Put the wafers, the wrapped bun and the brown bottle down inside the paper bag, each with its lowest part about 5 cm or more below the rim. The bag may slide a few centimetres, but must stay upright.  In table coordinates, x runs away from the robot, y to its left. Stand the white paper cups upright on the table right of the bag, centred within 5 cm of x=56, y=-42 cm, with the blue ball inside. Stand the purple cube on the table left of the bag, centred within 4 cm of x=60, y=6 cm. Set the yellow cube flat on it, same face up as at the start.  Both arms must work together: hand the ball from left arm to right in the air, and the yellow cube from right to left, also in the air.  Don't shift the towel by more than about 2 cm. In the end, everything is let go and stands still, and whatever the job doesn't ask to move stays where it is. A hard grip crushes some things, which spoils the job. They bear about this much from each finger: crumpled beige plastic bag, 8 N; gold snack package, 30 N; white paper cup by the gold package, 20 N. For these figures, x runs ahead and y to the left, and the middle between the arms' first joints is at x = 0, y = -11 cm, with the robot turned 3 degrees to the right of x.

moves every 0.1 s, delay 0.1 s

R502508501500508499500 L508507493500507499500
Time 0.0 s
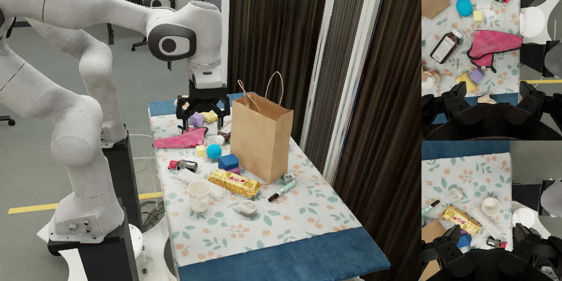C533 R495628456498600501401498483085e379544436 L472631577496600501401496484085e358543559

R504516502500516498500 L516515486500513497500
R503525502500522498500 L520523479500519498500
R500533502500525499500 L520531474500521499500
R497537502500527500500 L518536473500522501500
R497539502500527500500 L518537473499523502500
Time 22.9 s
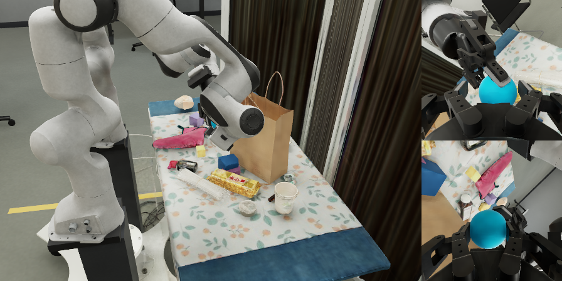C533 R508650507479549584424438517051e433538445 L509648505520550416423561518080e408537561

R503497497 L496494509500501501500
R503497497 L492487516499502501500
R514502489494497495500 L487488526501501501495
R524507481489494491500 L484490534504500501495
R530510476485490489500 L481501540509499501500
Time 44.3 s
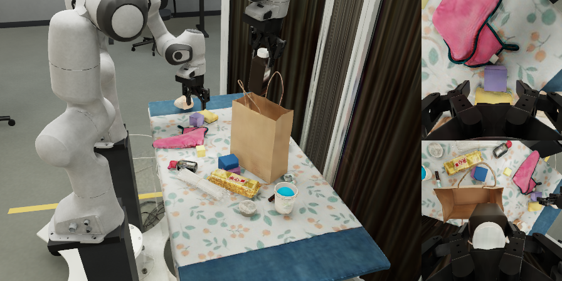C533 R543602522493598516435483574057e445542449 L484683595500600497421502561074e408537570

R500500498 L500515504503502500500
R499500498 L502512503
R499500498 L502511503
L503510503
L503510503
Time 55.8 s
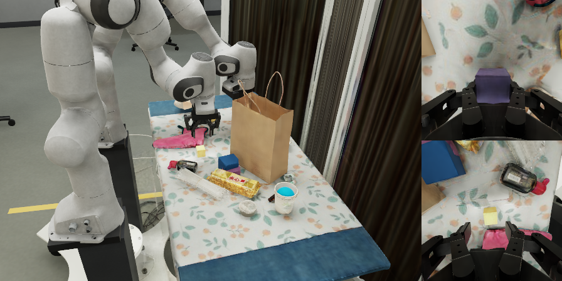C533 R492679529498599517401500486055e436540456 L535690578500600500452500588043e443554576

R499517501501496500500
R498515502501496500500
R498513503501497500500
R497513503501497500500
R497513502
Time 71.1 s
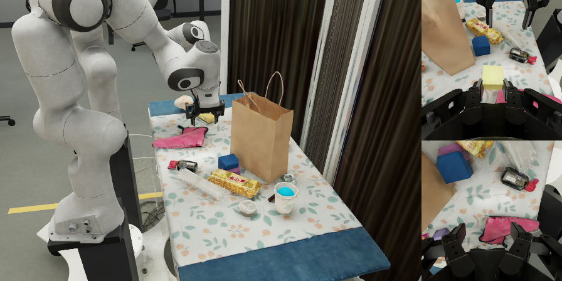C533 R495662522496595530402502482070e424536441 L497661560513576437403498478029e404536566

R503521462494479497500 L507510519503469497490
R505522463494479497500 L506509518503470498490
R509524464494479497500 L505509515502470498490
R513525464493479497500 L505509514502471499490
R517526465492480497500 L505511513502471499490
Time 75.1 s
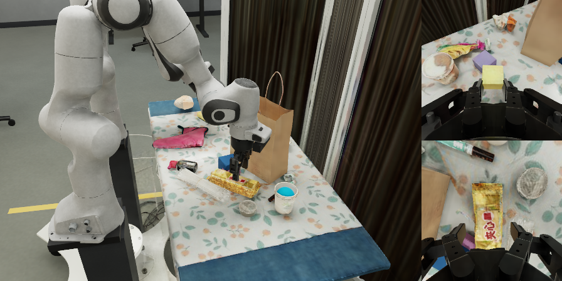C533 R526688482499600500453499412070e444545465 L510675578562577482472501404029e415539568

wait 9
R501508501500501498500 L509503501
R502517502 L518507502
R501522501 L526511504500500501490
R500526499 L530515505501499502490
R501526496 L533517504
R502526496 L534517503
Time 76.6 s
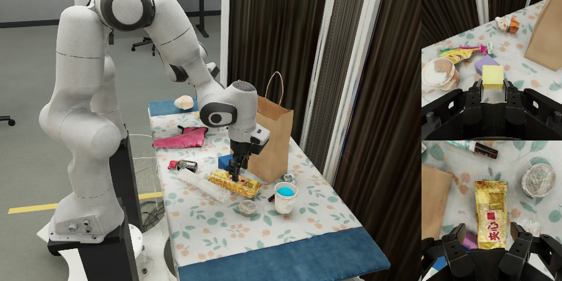C533 R526691484501600502452502412070e445546467 L516677579561577483472501404029e420541570

R503524496 L535516503
R504523497 L535515504
R504522498 L530515505
R505522498 L525515505500500499490
R504519499 L517515504499500499490
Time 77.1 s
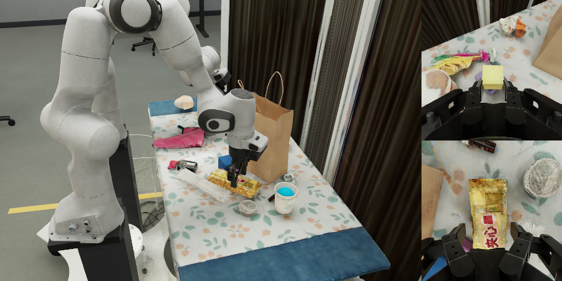C533 R525696483501600501452502412070e448549470 L528683578560578483472501404029e432546574

R504515499 L512514502499501498490
R504512499 L508508503
R504510500499500501500 L506502503
R504509500 L505498503
R504509499 L505495504
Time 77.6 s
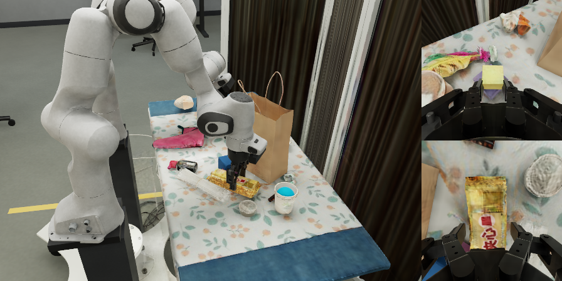C533 R524699483501600501452502412070e450550471 L530688578560578482471500404029e437550576

R504509499 L504495503
R504509499 L504495504
R504508500498500501481 L503496503
R504506500499500501481 L501496502
R503504501499500501482 L500496500500500499520
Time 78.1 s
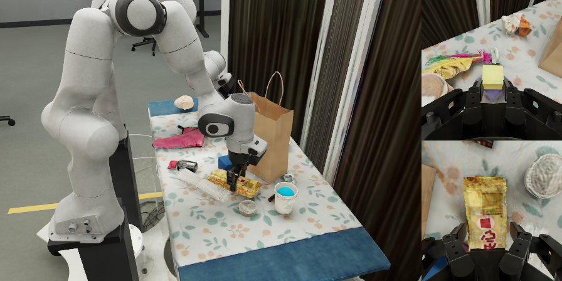C533 R524700483501600500452501412062e451551471 L531688579561577482471500404029e437550576

R501501501 L499496499500500500520
L499496499500500500520
L499497500500500500515
L499497500
L499497500
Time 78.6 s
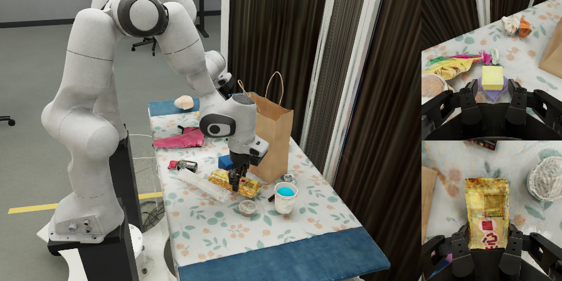C533 R525701483501600500452500412051e451551472 L532688578561577481471500404049e437550576

R498480495501501503500 L485480501501501501520
R499459490502502506500 L470464502502502503520
R494452493506504508500 L465455493503505504519
R490449498509506509500 L464451483504508504507
R484453505512507509500 L467453475504510504500
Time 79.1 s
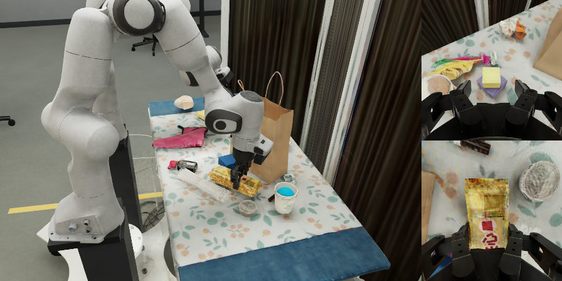C533 R525695481493600502450498413051e450549469 L528679578560578481468501405070e430546573

R480462508512507510500 L470459471504511504500
R479469509513507510500 L472464470504511505500
R480474509513507510500 L474467469503512505500
R485480507510505507500 L479477476502509504500
R486481507510505506500 L478478475502510504500
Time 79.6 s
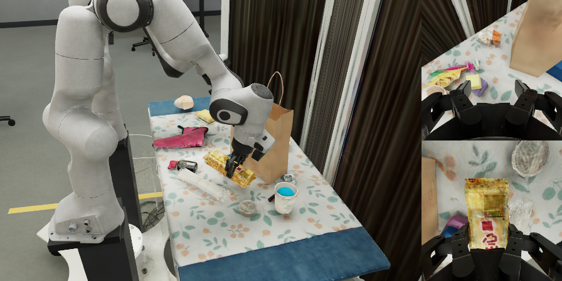C533 R520685483480597516443502418051e446545461 L521663567554580476456503410070e411538564

R485480509511505507500 L477478472502511505500
R483478510513505508500 L475476467501512506500
R486479508511504506500 L478479472501510505500
R485477508512505507500 L476475474503510505500
R483476509513506508500 L475473475505510505500
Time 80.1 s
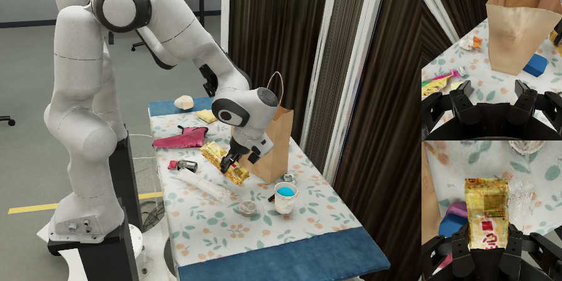C533 R515682486471592528437504423051e446544459 L516654557547582469444501417070e398536558

R482474511514506509500 L475470473505511506500
R482473510514507509500 L474468473506511505500
R482472511514507509500 L474467474506511505500
R482472511514507509500 L474468475507511505500
R483471512514507510500 L474469476507511505500
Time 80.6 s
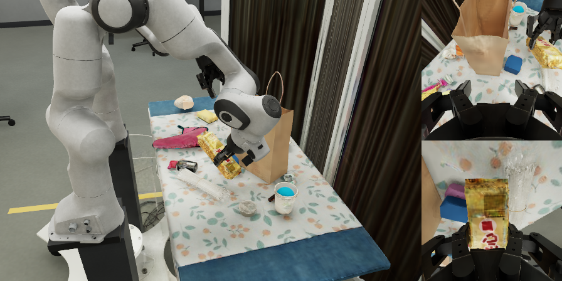C533 R509677490462582544429505429051e446543456 L510641545538585464432500427070e383537552

R483471512514507510500 L476468476508511505500
R484471512514507510500 L479467475508510505500
R486469513514507509500 L481467475508510505500
R487468514514507509500 L482467474507510505500
R488467516513507510500 L483468475507511505500
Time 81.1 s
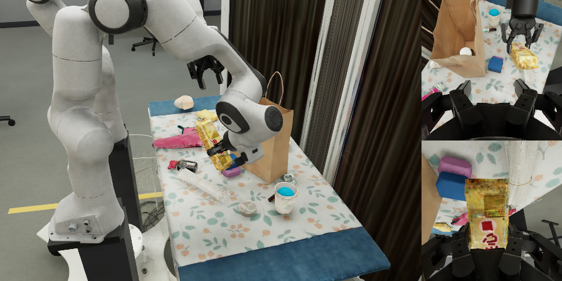C533 R504670495456567559423504437051e446543454 L501628534528588463421499439070e370540547

R489459523515509512500 L481463471508512506500
R490452529516510514500 L479457468509514506500
R494455527513509512500 L486468478508510504500
R496463521509508509500 L494481490507504502500
R498470515506506507500 L500496501506500501500
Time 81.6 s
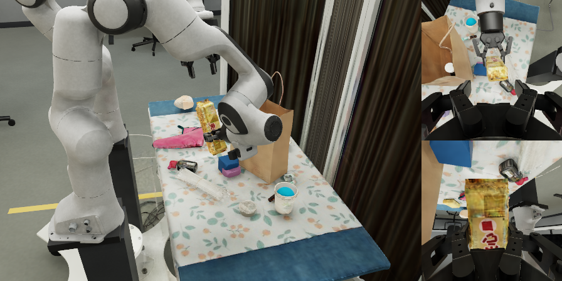C533 R502658505453548574416503445051e446543453 L494613521518591463412498453070e364543547

R497475511505505506500 L501505507505499502500
R496478509504504505500 L502506508505499502500
R496480508503504504500 L502506508505499502500
R496481507503504504500 L503506508505498502500
R496480508503504504500 L503506508505498501500
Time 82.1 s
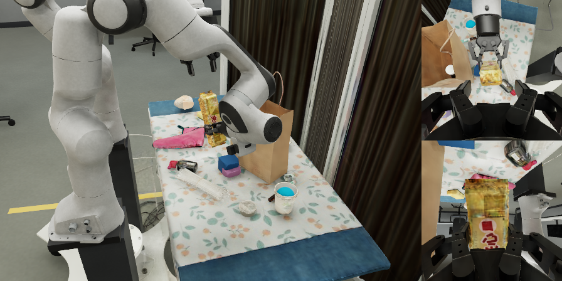C533 R502653509454541579414501449051e446543453 L494611520518591463411499454070e363543547

R496480508503504504500 L503505508505498501500
R496482506502503503500 L503505508505498501500
R495484503502502502500 L503505508505498501500
R495486502 L504505506504499501500
R495486501 L504504504
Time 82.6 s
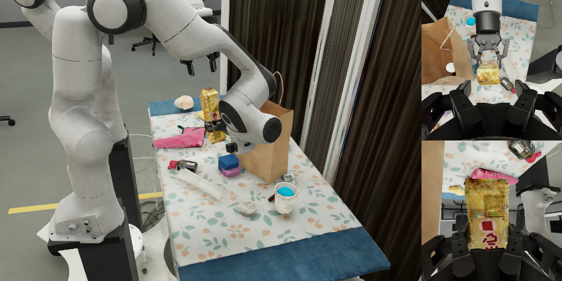C533 R503651511455538581413500451051e446543453 L494612522518592465412500453070e363543546

R495487501 L504502502
R495487501 L504501500
R495488500 L504500499
R495492500 L503500499
R495496499 L503500499
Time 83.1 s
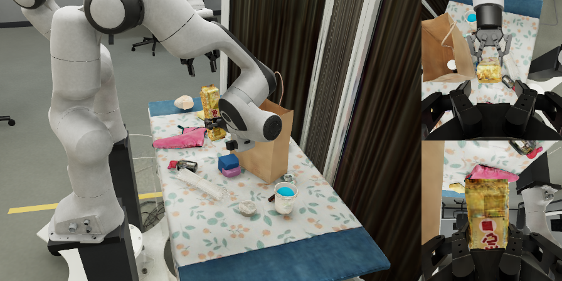C533 R503649511455538581412500452051e445542452 L495612523518593468412500453070e364543546

R495500498 L502501499
R496503498 L502501499
R498504499
R500503500
R502502500
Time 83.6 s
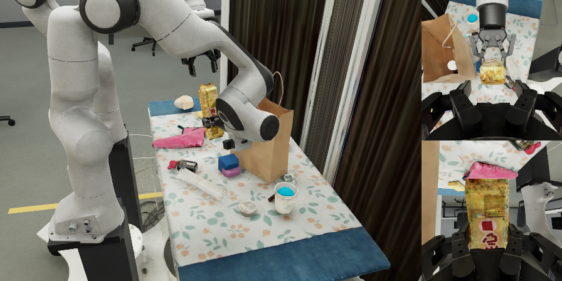C533 R501648511455536582412499452051e443542451 L495613522518593467412500453070e365543546

R503502500
R503502500
R502502500
R502502500
R502501501
hold
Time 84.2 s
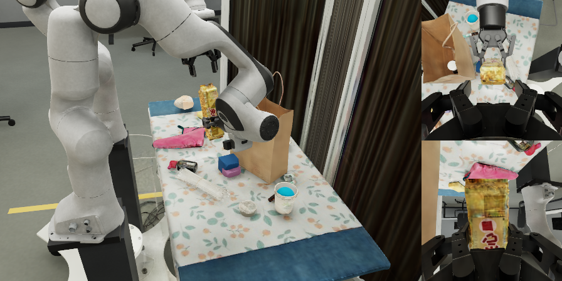C533 R501648511456537582412499453051e443542451 L495613522518593467412500453070e365542546

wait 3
L503507499499499499500
L506515498498499498500
L507523496
L506530492
L505531489497500500500
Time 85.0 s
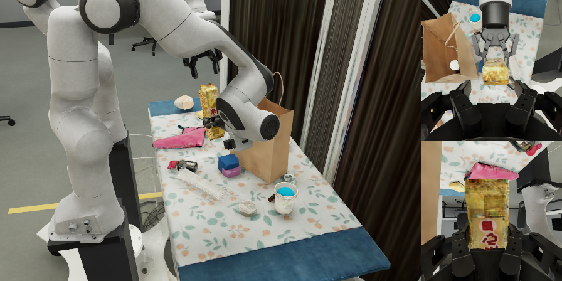C533 R502648511456537582412500453051e443542451 L497615523520593468413502452070e366542546

L504528487496500500500
L503521488495500500500
L502517490495500500500
L502514491496500499500
L502513491496500499500
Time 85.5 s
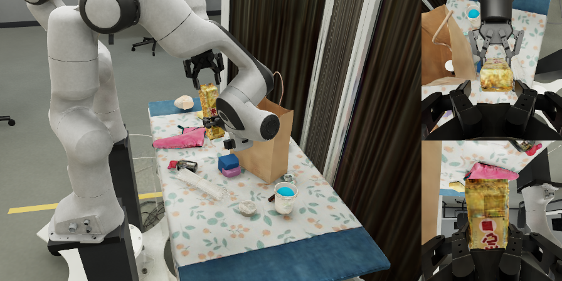C533 R502648511456537582412500452051e443542451 L499624521519593469413501451070e370540547

L501513491496501499500
L501511492496501499500
L499509493496501500500
L498507494496501501500
L497506494496501501500
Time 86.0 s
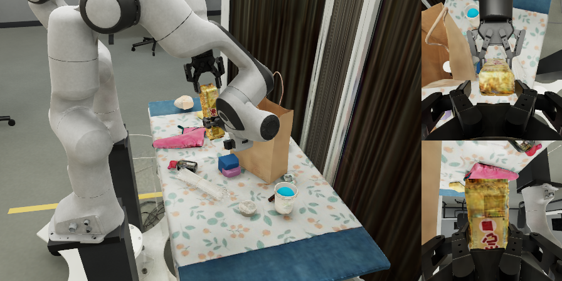C533 R502648511456537582412500452051e443542451 L499626519519593469412501452070e371540548

L497505494496501501500
L496505494496501501500
L496505494496501501500
L496505494496501501500
L496504495496501501500
L496504495496501501481
L497503496496501500481
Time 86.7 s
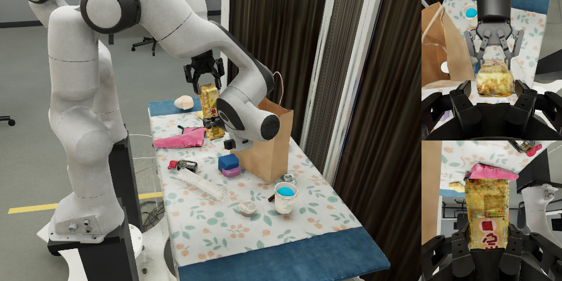C533 R502648511456537582412500452051e444542451 L499627519518593468412500452069e372540548

L497502497497500500482
L498501499
hold
hold
hold
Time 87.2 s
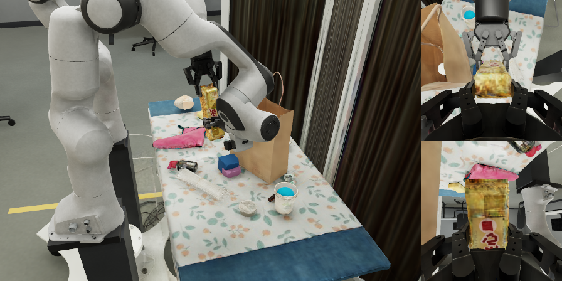C533 R502649511456537581412500452051e444542452 L498628518518592465412499452051e372540548

hold
R500498500500500500519
R500498500500500500519
R500498500500500500518
R499500499499500500505
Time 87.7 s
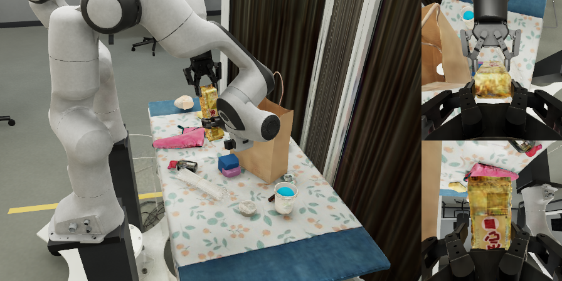C533 R502648511455537581412500452068e444542452 L498629517517592464412498452051e372540548

R498501499 L502497501
R498501499 L502496501
R498501499 L502496501
R498501499 L502496501
R498501499 L502496501
R498501499 L502497502
R498501499 L501498502
R498501498 L501499502
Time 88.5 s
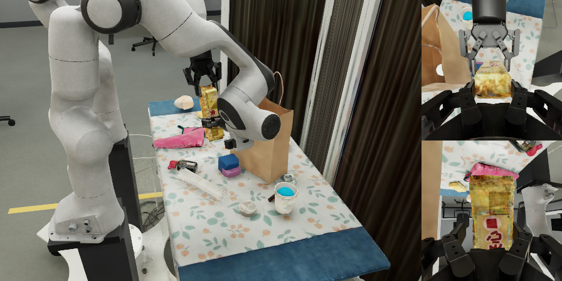C533 R502648511455537581412500452070e444542452 L498628517517592464412498453051e372540548

R498501498 L500500503
L500500503
L500500502
L500501502
L500501502
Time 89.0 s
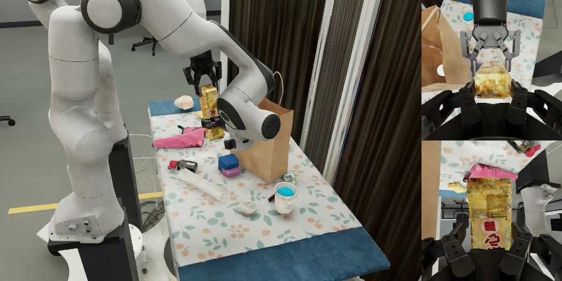C533 R502648511455538581412499452070e444542452 L498628517518592464412499453051e371540548

L500501502
L500501502
L499501502
hold
hold
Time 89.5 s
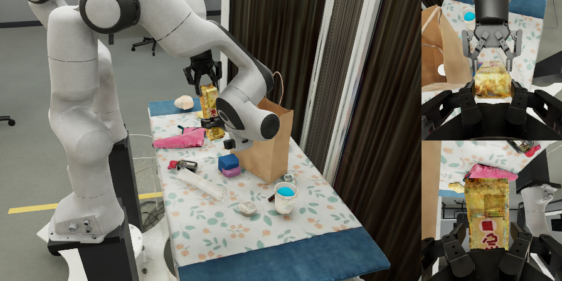C533 R501648511456538581412500452070e443541451 L498628517518592464412499452051e372540548

hold
hold
hold
R503496494501500501500 L495487505501501501500
R505492489 L491473509501501502500
R507488483502499502500 L487460512500502503500
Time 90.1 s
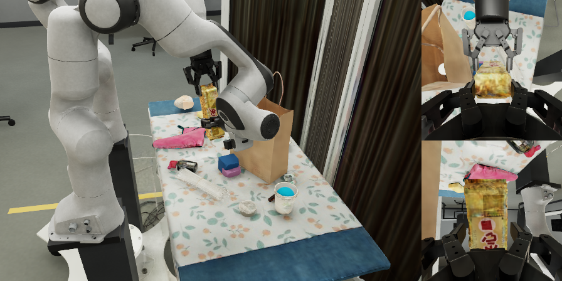C533 R502648510456538581412500452070e443541451 L498627518518592465412499453051e371540548

R506487486503499502500 L490463509
R509488484500499501500 L493459505500503501500
R512490482497500499500 L496457502501505500500
R514490479496500498500 L497453500501506501500
R513490483496501498500 L499460499500505501500
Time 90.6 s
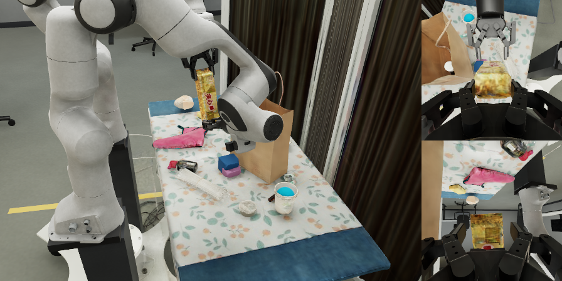C533 R503646504456539581412499452070e442541449 L494614522516593467410500456051e365542547

R512492481493502497515 L500459499500506501500
R511495479490503496515 L501457499500507500500
R510495477487503494514 L501453499501508500500
R507494482490503495500 L501460499501507500500
R502494484490504495500 L502459498501508500500
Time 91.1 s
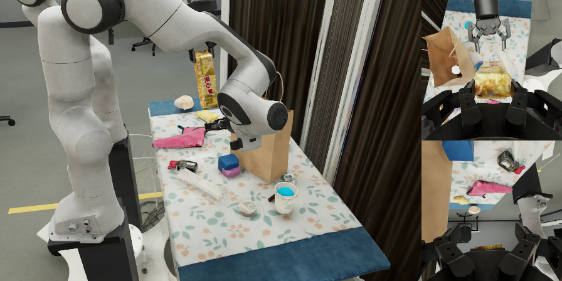C533 R507645496460552576411498454085e437539445 L494598522516593468407502462051e364542548

R499496484489504495500 L504458498501510500500
R497498482487504495500 L505453498501511500500
R496498488490503496500 L506462498500510501500
R496497489489503495500 L516464497501512501500
R496498487487503494500 L526466496501515501500
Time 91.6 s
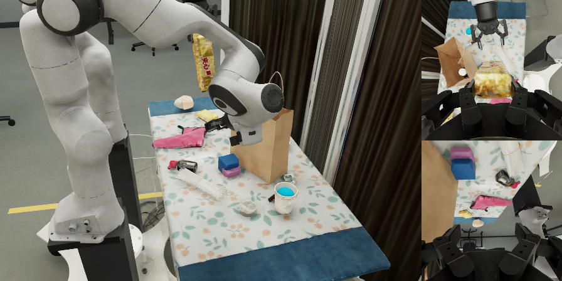C533 R508644489467565568409497459085e428537438 L493582522516594470405507469051e365542549

R497499485485503494500 L534464494502518501500
R496497481482504493500 L542469493502519501500
R496496476480505491500 L546475492502519501500
R496496473478506490500 L549483490502519501500
R494495471477506490500 L550489487502519502500
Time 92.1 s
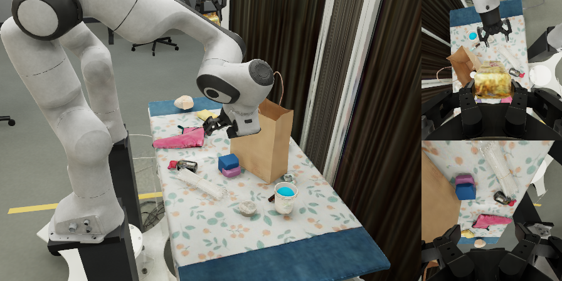C533 R508644481477582552407497463085e418536433 L501570523516595474402512486051e376538552

R493496470477507490500 L550491486502519502500
R493497470477507490500 L550492485502518501500
R493499469477506490500 L550491486502518501500
R493500469476506491500 L549491486501518501500
R493501468476506491500 L549491487501518501500
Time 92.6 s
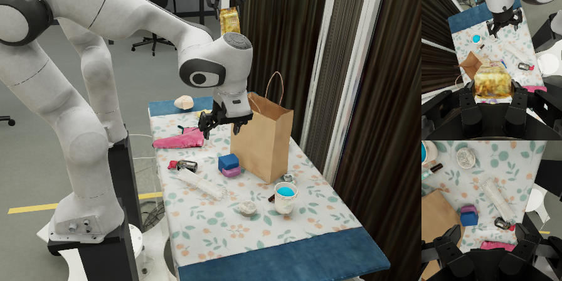C533 R508642470492597524404499471085e405537429 L516566520514596477401515504051e394536556

R494501468476507491500 L550492487501518501500
R493503476483505494500 L550493487502518500500
R492504484490503498500 L551494487502519500500
R493504490495502501500 L551496486502519500500
R495504492497502502500 L551499486501520500500
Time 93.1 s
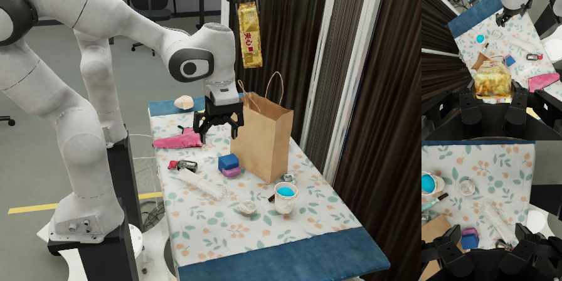C533 R506642463502600502403502475085e397538430 L530562518513597481404517523051e413539559

R496504493498502502500 L550508487501522500500
R496504493498501502500 L548517487502523500500
R496504493498501502500 L546526488502523497500
R496504493498501502500 L543531487501522495500
R496503494498501502500 L532540489502521495500
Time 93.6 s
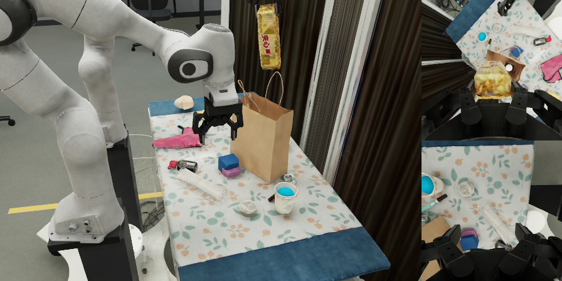C533 R505642462502600502403502476085e396538430 L545564516513598485413519546051e430545560

R497502496 L521543491502520496500
R498501498 L512545493503517497500
L505542496503515498500
L500537500503512499500
L496530502503510500500
